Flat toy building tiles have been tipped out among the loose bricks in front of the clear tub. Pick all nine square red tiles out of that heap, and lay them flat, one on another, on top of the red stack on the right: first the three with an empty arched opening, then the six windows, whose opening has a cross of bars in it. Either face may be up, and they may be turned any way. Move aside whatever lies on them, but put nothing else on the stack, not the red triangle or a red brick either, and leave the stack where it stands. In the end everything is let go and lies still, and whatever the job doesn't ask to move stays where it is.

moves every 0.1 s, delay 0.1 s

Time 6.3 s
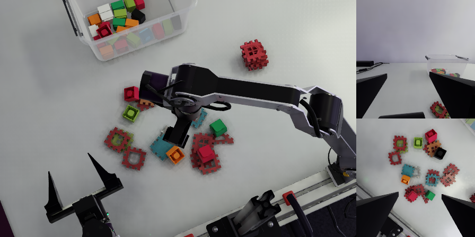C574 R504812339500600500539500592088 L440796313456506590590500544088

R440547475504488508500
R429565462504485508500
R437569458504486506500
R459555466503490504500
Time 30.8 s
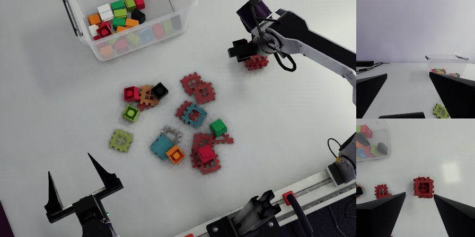C574 R546821387491596526596501527057 L440796313456506590590500544088

hold
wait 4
R496501496499499500500
R485503486497497499500
R470506470494495498500
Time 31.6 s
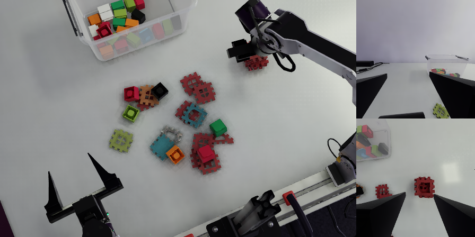C574 R545821386492596525596501528057 L440796313456506590590500544088

R457509454492493496500
R451512439490490493500
R450514427490488492500
R455515418491488490500
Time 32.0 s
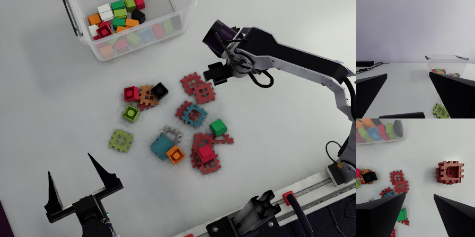C574 R528824365497599513594498534057 L440796313456506590590500544088

R464514415493488489500
R474513417495488489500
R483511426497490490500
R490509441498492491500
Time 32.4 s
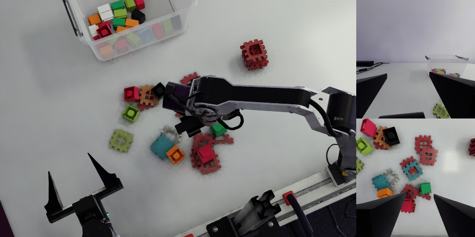C574 R517828336509599507589489544057 L440796313456506590590500544088

R495507462499494494500
R498505482499496497500
R500503495
hold
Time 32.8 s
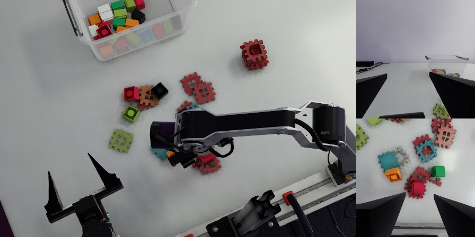C574 R516829326514599507586485549057 L440796313456506590590500544088

hold
hold
R502507500497502507485
R503513499494504513485
R507515501493505514493
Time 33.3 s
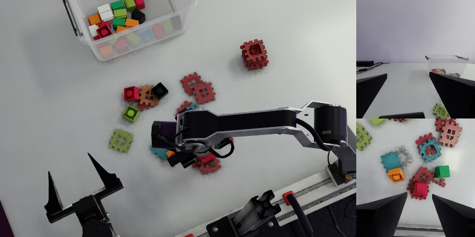C574 R515832325505600502587494548044 L440796313456506590590500544088

R506515502493505515500
R504517502496503509500
R504519502499501503500
R502514501
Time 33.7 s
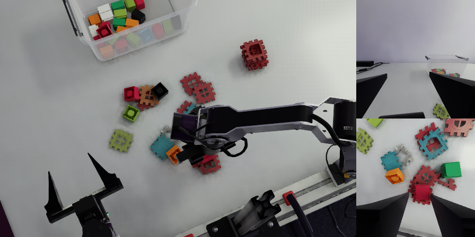C574 R515838325491600497589509545043 L440796313456506590590500544088

R503508500
R501503500499500499469
R501502501500500500469
R501502501500501500482
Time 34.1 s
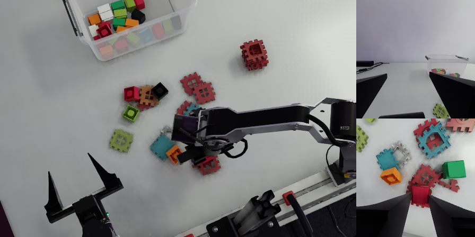C574 R516840325492600496589509545031 L440796313456506590590500544088

R500501501500501500482
R500493501500500500482
R500484501
R501475501
R496467501
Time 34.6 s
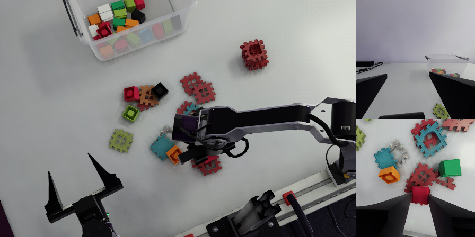C574 R517837325495600496589506545031 L440796313456506590590500544088

R496476501
R496488501
R499496500
R500497500
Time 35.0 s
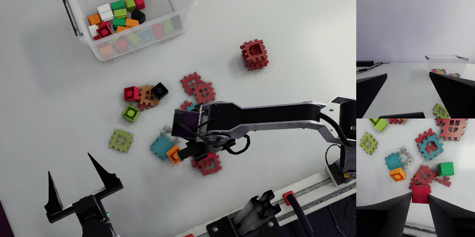C574 R516831325493600496589508545031 L440796313456506590590500544088

R500498500
hold
R499498500
hold
hold
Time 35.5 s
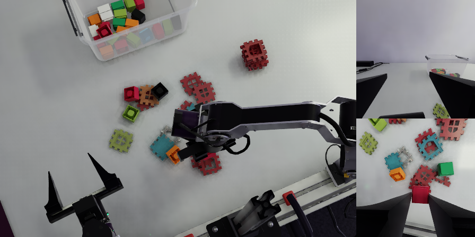C574 R516831325493600496589508545031 L440796313456506590590500544088

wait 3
R514504505504503500490
R527508509508505501490
R538511509510506500490
R540511508510506501490
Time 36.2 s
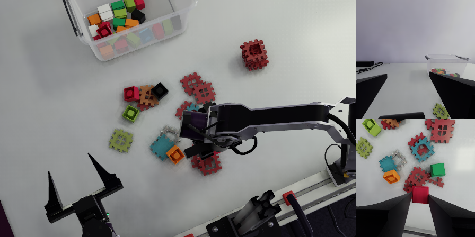C574 R522832328492600504591506541031 L440796313456506590590500544088

R537511506510505501490
R535514505510505502490
R534517505510505502490
R529515504508504501490
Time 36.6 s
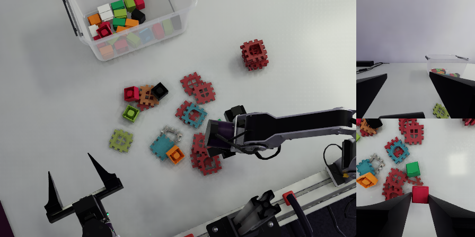C574 R535837332491598519594502533031 L440796313456506590590500544088

R519517501503501500490
R509519499
R506514500
R505508500
